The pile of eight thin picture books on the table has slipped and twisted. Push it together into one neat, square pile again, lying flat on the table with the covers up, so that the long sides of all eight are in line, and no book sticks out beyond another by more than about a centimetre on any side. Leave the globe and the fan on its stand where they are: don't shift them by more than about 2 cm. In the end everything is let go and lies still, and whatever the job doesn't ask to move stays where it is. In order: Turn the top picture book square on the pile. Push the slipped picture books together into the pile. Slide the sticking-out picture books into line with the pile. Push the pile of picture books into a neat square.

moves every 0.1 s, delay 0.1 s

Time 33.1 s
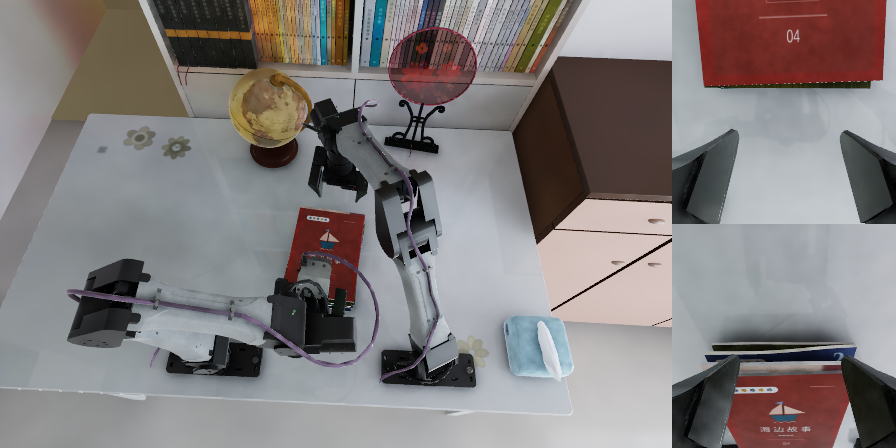C561 R505711386503598517599499483087 L490709312510575566599502483087

R499498503
R499498503
R499499502
hold
hold
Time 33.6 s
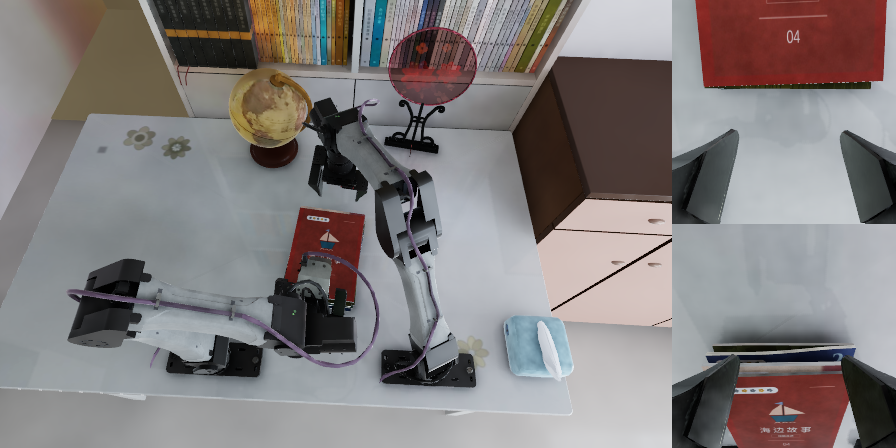C561 R505711386504598518599500483087 L490709312510575566599502483087

hold
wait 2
R499506499 L500506502
R498511498 L501511504
R497523496498500500500 L503521509
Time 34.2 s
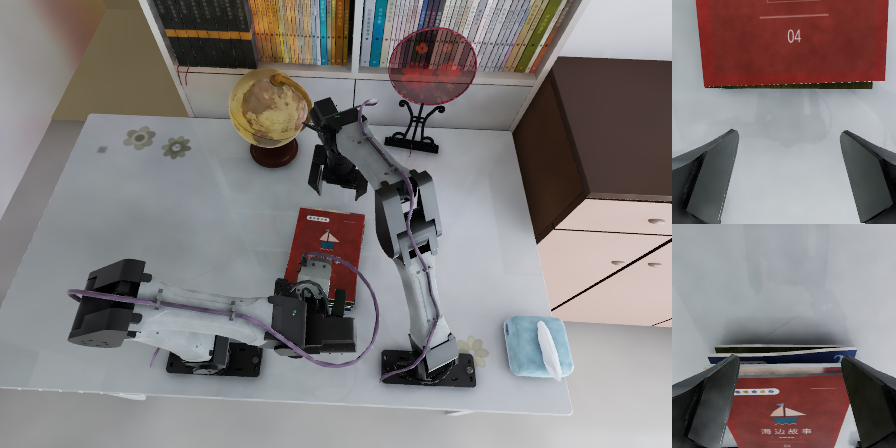C561 R504711387503598519599500483087 L489710312509575566598503483087

R496534493496500500500 L507527513
R496537492495500500500 L509529516
R495539492495500501500 L513528516499500496500
R495534490493500501500 L515521514499501494500
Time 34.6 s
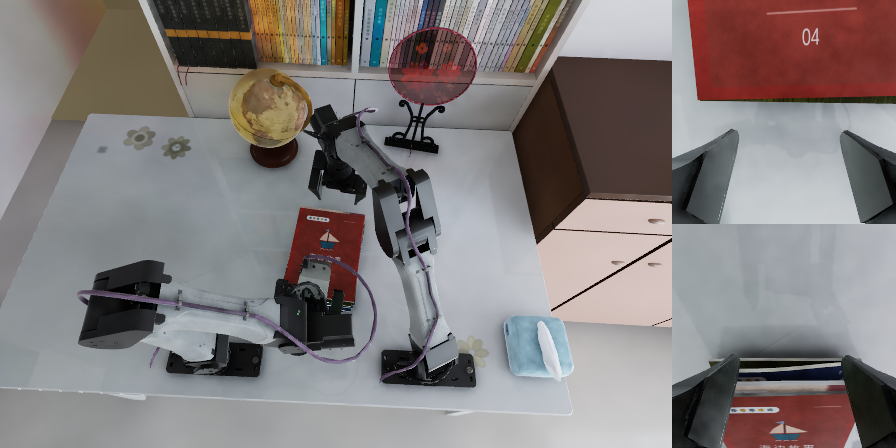C561 R504718387503598518599500483087 L487719316505575566598508483087

R494528487492500502500 L516517513498501494500
R493521486490500503500 L515511509498501494500
R493517484489501504500 L514510506498501495500
R489517468482499504500 L512507503498501495500
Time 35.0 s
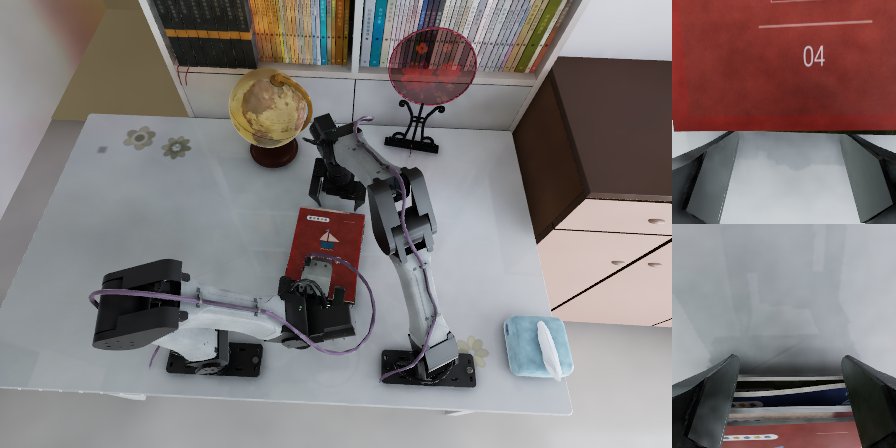C561 R504724386504599515599498483087 L488725319506574567598507483087

R484515452476497504500 L509505503498500496500
R483509438470497504500 L506503504499499497500
R482504428467497504500 L504502504499499497500
R482502413462498504500 L505498509501497497500
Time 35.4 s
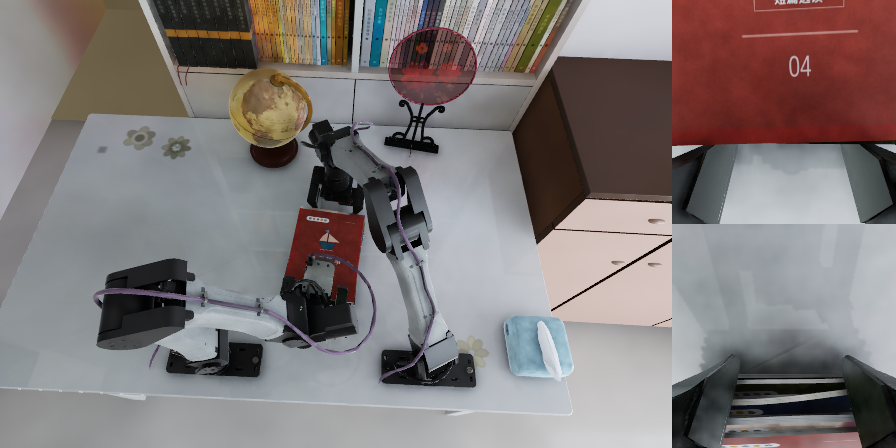C561 R503727382502600505599499485087 L490726320509574567598504483087

R482499399457498504500 L506494514504496496500
R480497388452498504500 L508489520507494494500
R480494378447498503500 L510484526510493493500
R483491377447497501500 L510482528512492492500
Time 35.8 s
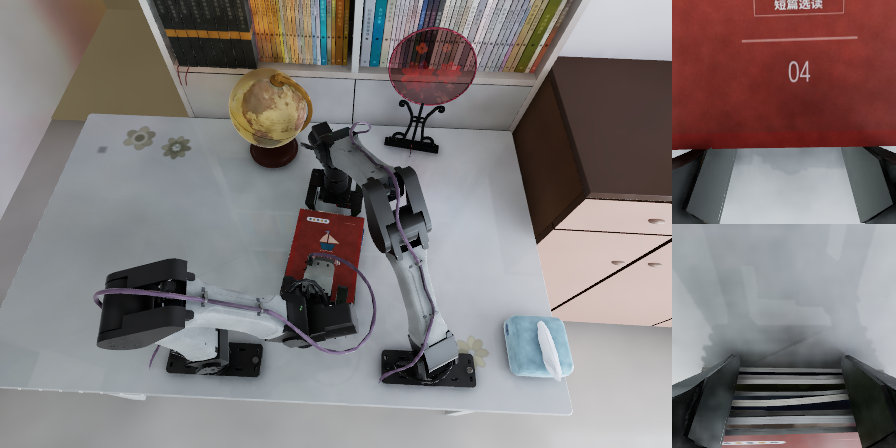C561 R501728380500600501599501484087 L490726320509574567598504483087

R484489374445498501500 L511480531514492492500
R484488376446498501500 L511480531514492492500
R484488376446498501500 L511480530514492492500
R484488376446498501500 L511480530514492492500
R484488376446498501500 L511480530514492492500
R488494405459498501500 L508488519508495494500
R492500434472498500500 L505496508502498497500
R499498469487500500500 L503497501500500498500
R506496504502502499500 L501498494498501499500
R507492512505502498500 L500493487
R508488520509502497500 L498488482
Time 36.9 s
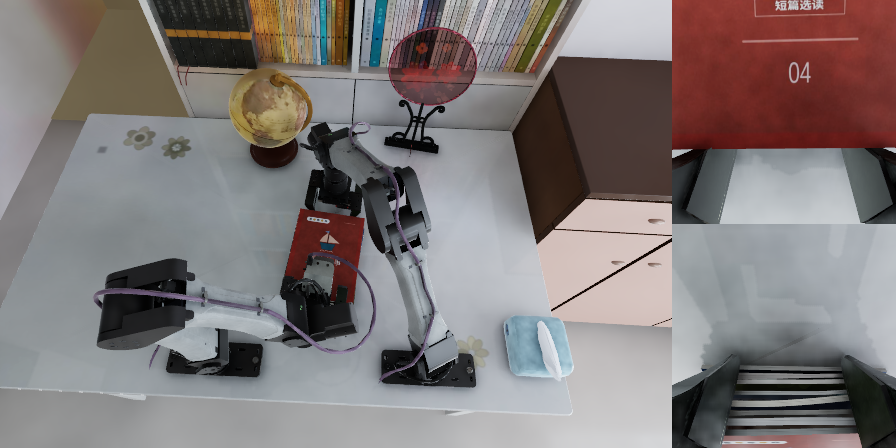C561 R501728379500600501599501485087 L490726320509574567598504483087

R507478520511502498500 L496478482497499499500
R508469518511502498500 L496469487497497498500
R509459512511502498500 L497459492497495497500
R509446511512503499500 L496455493496496498500
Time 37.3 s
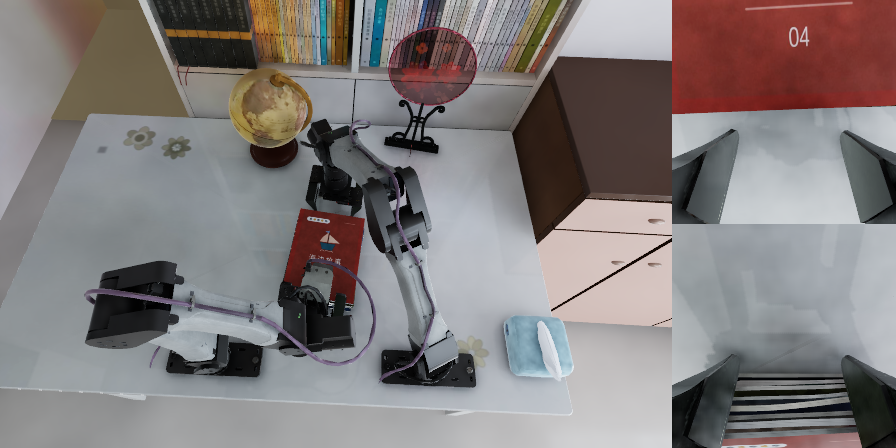C561 R502727383503600507599499484087 L489722315509575566598504481087

R507444509511503500500 L493461494496496499500
R507448505509502500500 L492467495496497500500
R507464500504502499500 L492480495496497501500
R508477495 L495487495496498500500
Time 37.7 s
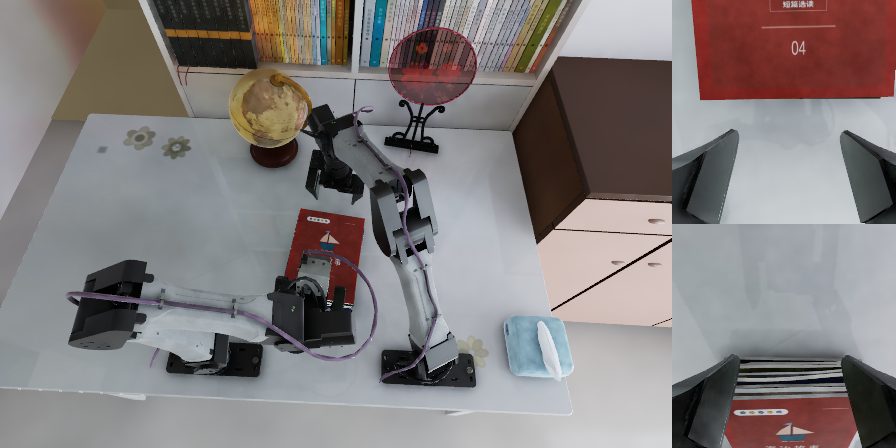C561 R502716387502598518599501484087 L489712314509575565599503483087

R507482494 L498491495497498499500
R507485494 L501491496497499498500
R506485495 L504490496497499497500
R506485496 L504490497497499496500
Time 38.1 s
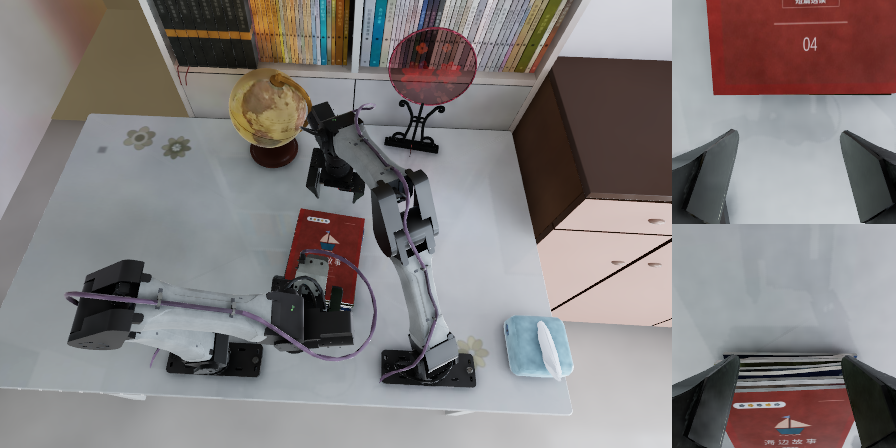C561 R503714387503598518599500483087 L487711314506576565598506484087

R505485497 L504491497497499496500
R503486499 L502495498498499497500
R501489500 L501498499
R499495501
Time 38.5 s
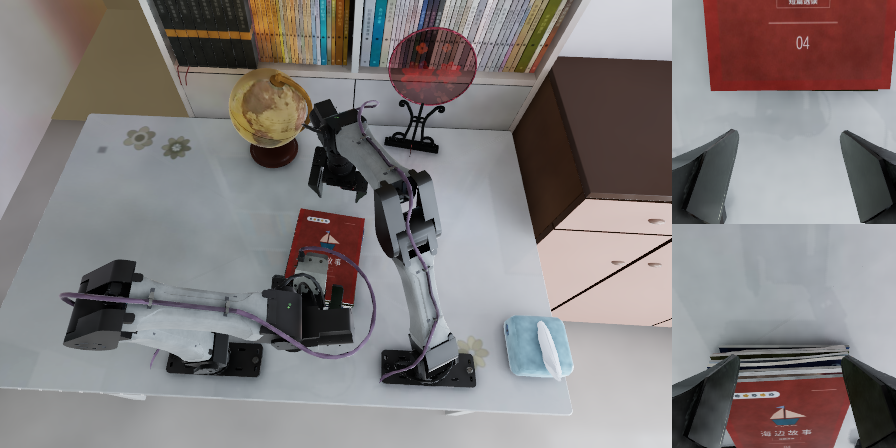C561 R505711386504598518598499483087 L488709313508577563599502484087

hold
R499503500
R499504500
R499504500
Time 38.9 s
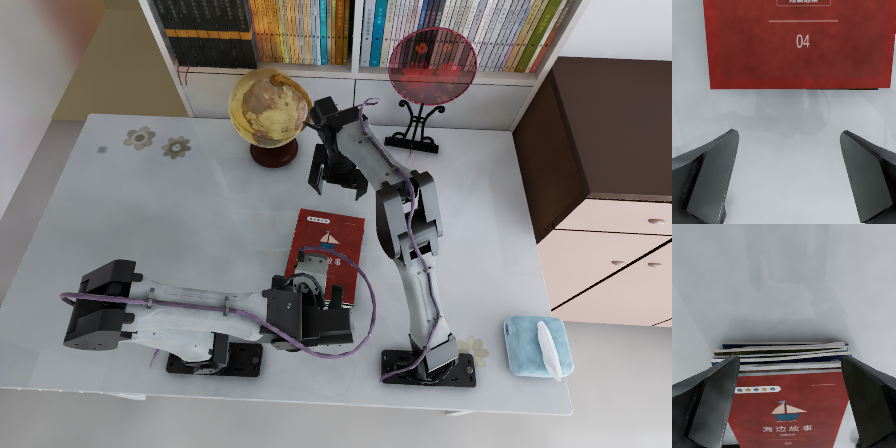C561 R505710386503598518598500482087 L488709313508577563599502484087

R499504500
R499504500
R499503500
R499503500
R499503500
R500503500
R506503496500505500500 L494500504499495501500
R513502491499509500500 L487500507497491501500
R528501481498520501500 L472499515492480501500
R540496474499529501500 L459499521488471501500
R547489469501539502500 L450497525484463499500
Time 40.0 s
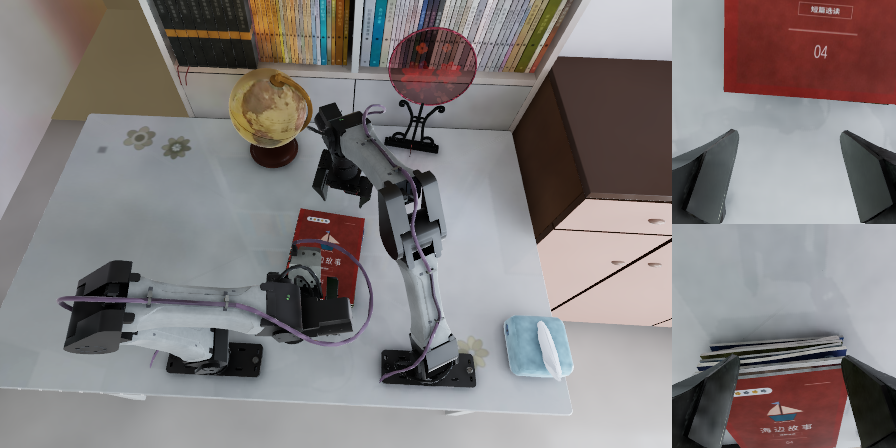C561 R509712382506599513596498471087 L484708316501580560600501497087

R547487467502545503500 L448498525482459498500
R539491464502547503500 L455500524480458496500
R531496463501548503500 L464501522479459494500
R518500457500551503500 L479504527479457490500
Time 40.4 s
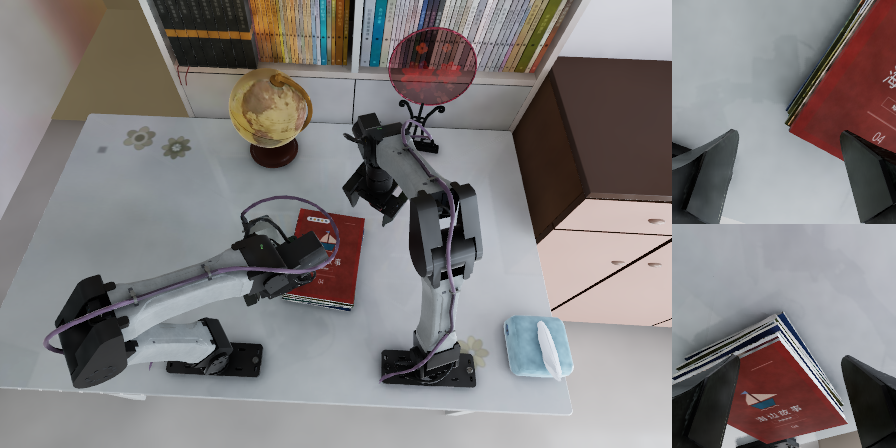C561 R525709370510599508575498433087 L468707328479588543590499544087

R509502451500555504500 L489507532479455487500
R504503444501559505500 L498510540481451482500
R501502441501563506500 L502510545483448478500
R498502451502555507500 L505508538487455479500
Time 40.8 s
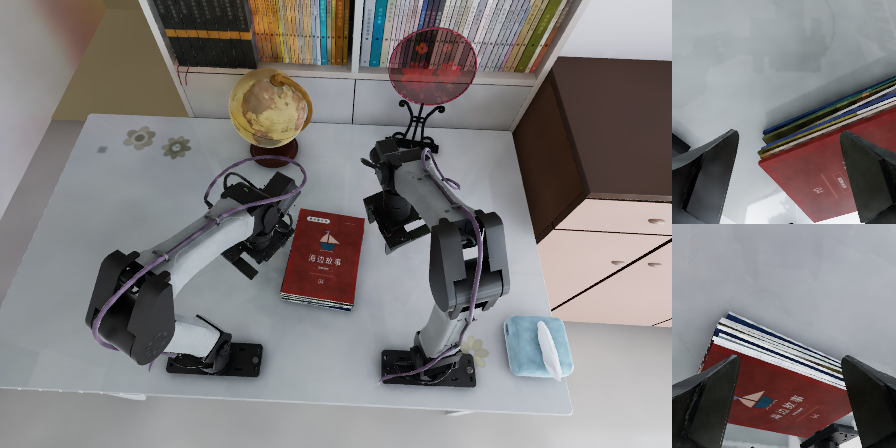C561 R531709354512599502531498405087 L462708343477596515555501584087

R495503461501546507500 L508507529490463481500
R494505475499530506500 L509505512493477487500
R493506483497517505500 L508504502495487491500
R492505489497509504500 L506503497496494495500
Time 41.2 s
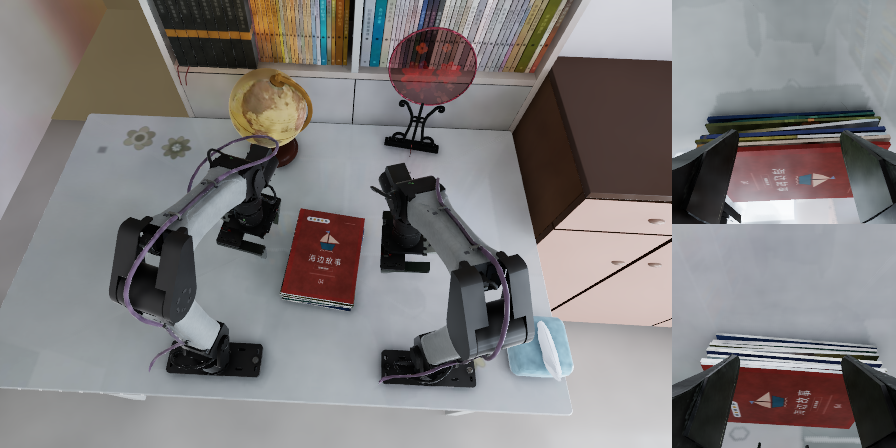C561 R532708345509600502488503401087 L462709354490599502522500597087

R493505488496504503500 L504503496497497497500
R493505488496502503500 L502504496497498498500
R494505487496500503500 L501504497497498498500
R495504489497500503500 L501504497497499499500
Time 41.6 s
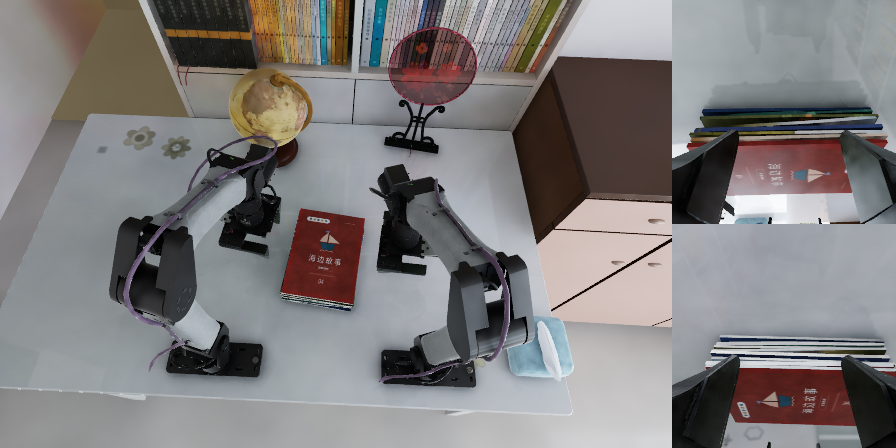C561 R532709344508600501483503402087 L463709353492600501519500598087

R497502492498499502500 L500504497
R498499496 L499503497
R499499498 L499501498
L498501498
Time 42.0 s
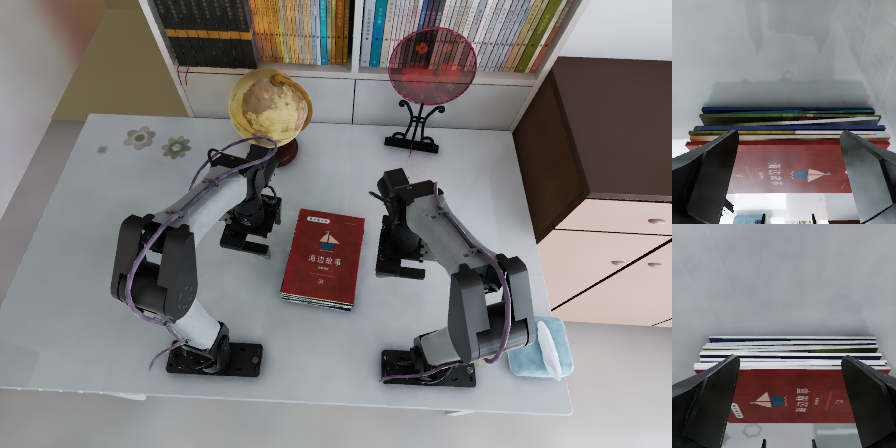C561 R531709342506600499482501402087 L463710353493600500519502598087

R501501498 L498501498
L499501498
L499501498
L499501498
L499501498
L499500498
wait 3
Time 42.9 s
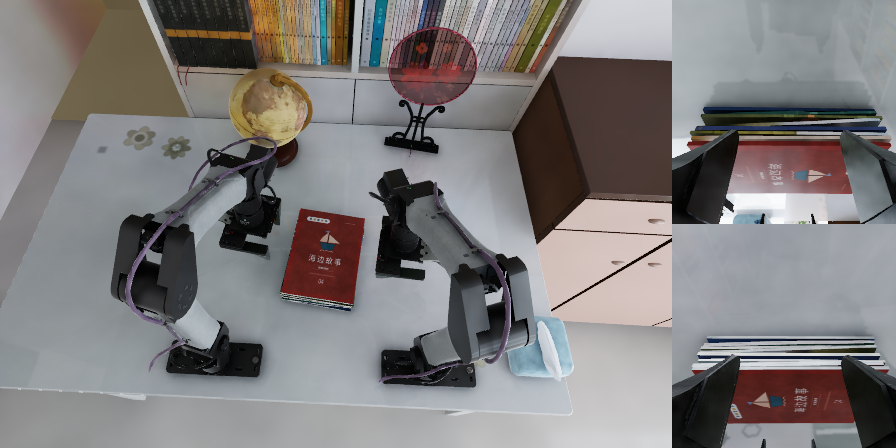C561 R531709342506600499483500402087 L463710353493600499518502598087

hold
hold
R499507503499500501500 L502508502
R497515506497500502500 L503516505
R493529511496501504500 L507530509
